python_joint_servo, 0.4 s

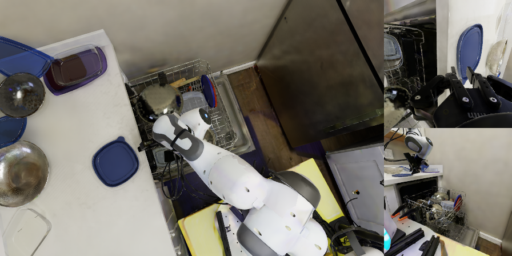R joints 44 11 -18 -132 87 136 -40, 474 357 44, 7 76 -65, 4 65 76, 29. Camera 276 224 1160, 17 -8 -98, -41 -91 0
arm.servo_j([0.759, 0.192, -0.310, -2.308, 1.520, 2.378, -0.704])
arm.gripper.move(0.029)

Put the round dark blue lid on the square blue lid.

arm.servo_j([0.724, 0.136, -0.358, -2.345, 1.327, 2.396, -0.588])
arm.gripper.move(0.028)
